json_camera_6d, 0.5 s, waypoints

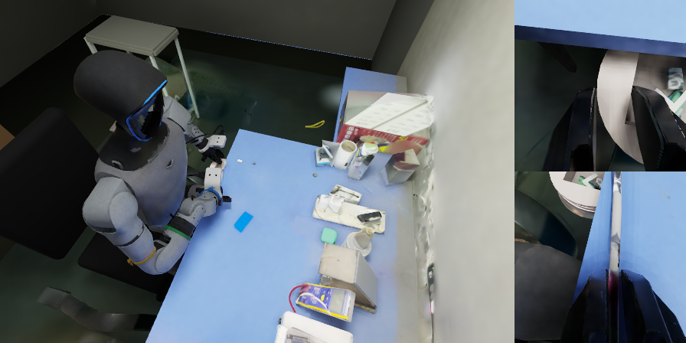R -135 60 889, 6 -21 98, 100 6 -4, 8. L -141 -46 1015, 57 54 62, -15 81 -57, 20. Camera 782, 1 -57 -82
{"right": {"position": [-0.135, 0.060, 0.889], "rotation": [0.049, -0.976, -0.212, 0.997, 0.060, -0.043], "gripper": 0.008}, "left": {"position": [-0.141, -0.046, 1.015], "rotation": [0.805, -0.232, -0.546, -0.151, 0.809, -0.567], "gripper": 0.020}}

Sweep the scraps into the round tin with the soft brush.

{"right": {"position": [-0.125, 0.048, 0.872], "rotation": [0.046, -0.963, -0.267, 0.998, 0.057, -0.036], "gripper": 0.000}, "left": {"position": [-0.141, -0.046, 1.015], "rotation": [0.805, -0.232, -0.546, -0.151, 0.810, -0.567], "gripper": 0.000}}
